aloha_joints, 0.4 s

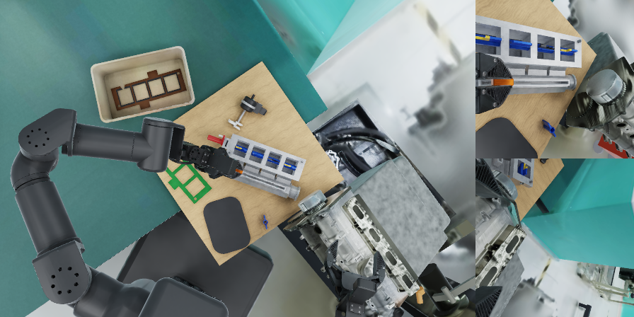R joints 25 -11 -32 -156 -2 71 41, 374 -336 271, 80 19 -57, 25 -97 2, 108. L joints -78 56 -102 -119 56 35 -15, 377 51 157, 11 -60 -79, -98 -19 0, 10. Camera 356 33 1532, 4 3 -100, 50 -87 0
[-1.368, 0.975, -1.779, -2.077, 0.983, 0.610, -0.253, 0.09, 0.443, -0.194, -0.554, -2.730, -0.040, 1.237, 0.719, 1.00]

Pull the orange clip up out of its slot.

[-1.317, 0.965, -1.751, -2.050, 0.941, 0.599, -0.281, 0.00, 0.443, -0.194, -0.554, -2.730, -0.040, 1.237, 0.719, 1.00]
